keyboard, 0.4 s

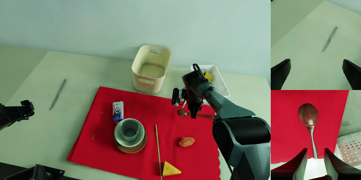R 280 622 363, 34 94 2, 25 -11 96, 31. L -427 476 266, -29 67 68, 92 -1 39, 99. Camera 694, 0 80 60, 100 0 0

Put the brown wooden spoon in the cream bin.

R> a1 f10 k3 q4 l1 x1
